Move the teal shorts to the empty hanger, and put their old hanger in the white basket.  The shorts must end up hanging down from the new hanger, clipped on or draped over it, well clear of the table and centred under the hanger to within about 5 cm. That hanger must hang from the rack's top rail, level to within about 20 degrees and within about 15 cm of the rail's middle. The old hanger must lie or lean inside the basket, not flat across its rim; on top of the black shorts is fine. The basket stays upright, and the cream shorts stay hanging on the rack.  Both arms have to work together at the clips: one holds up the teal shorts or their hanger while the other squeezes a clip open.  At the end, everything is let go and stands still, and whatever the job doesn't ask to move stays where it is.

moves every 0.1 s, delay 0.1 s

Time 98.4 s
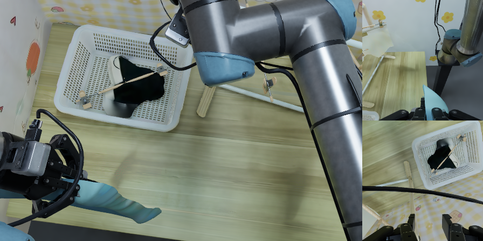C573 R511698364503595531413487548046 L466684277562577487483498402006

hold
R503500499
R509501496500497500500
R519502492500493500500
R531504487500489501500
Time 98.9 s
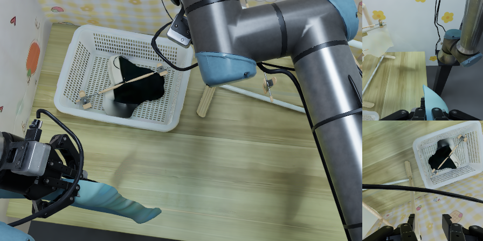C573 R512698363503595531413487548046 L466684277562577487483498402006

R541506481501484501500
R550508474502480501500
R556511467503476500500
R559514462504474500500
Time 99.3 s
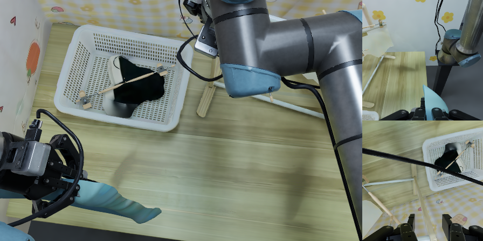C573 R521699359499595531408487537046 L466684277562577487483498402006

R560517457506472499500
R557520454507472499500
R553522453508472498500
R547524454509473498500
